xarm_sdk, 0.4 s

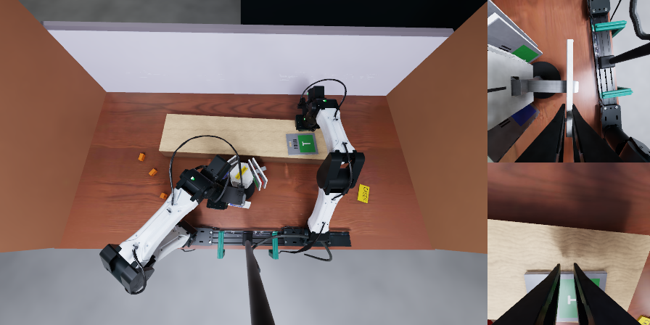R 488 -247 109, 24 1 -97, 7 -100 1, 20. L 134 81 175, -7 -36 -93, -99 14 2, 7. Camera 23 32 896, 34 -1 -94, 1 -100 1
right.set_servo_cartesian([487.7, -246.9, 109.4, 179.6, -13.8, 4.0])
right.set_gripper_position(170)
left.set_servo_cartesian([134.5, 81.4, 175.3, 179.0, -21.4, -97.9])
left.set_gripper_position(58)

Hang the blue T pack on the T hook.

right.set_servo_cartesian([487.8, -246.9, 109.7, 179.6, -13.9, 4.0])
right.set_gripper_position(169)
left.set_servo_cartesian([153.5, 77.2, 175.7, 179.4, -21.5, -98.7])
left.set_gripper_position(0)
